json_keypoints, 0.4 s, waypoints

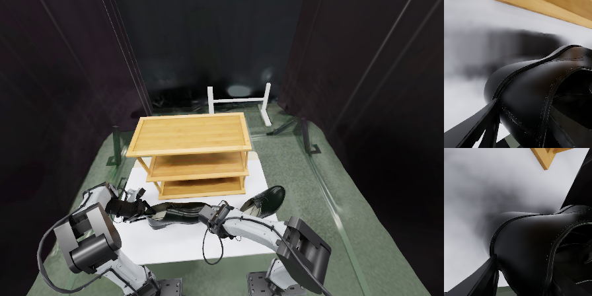R 214 -121 98, 42 -43 -80, 48 -64 60, 43. L 269 277 95, 9 -60 -79, 7 -79 61, 42. Camera -62 -30 854, 68 -4 -73, -7 -100 -1
{"right": {"points": [163.5, -69.7, 193.5, 199.4, -101.3, 79.1, 229.1, -141.6, 116.6]}, "left": {"points": [258.1, 349.1, 189.9, 271.7, 252.4, 113.5, 267.1, 301.8, 75.7]}}

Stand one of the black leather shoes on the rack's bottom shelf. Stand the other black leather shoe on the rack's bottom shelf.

{"right": {"points": [154.4, -57.2, 201.2, 198.7, -87.7, 90.2, 225.9, -123.4, 125.6]}, "left": {"points": [257.0, 344.7, 199.4, 283.0, 250.5, 124.1, 279.0, 295.2, 88.5]}}
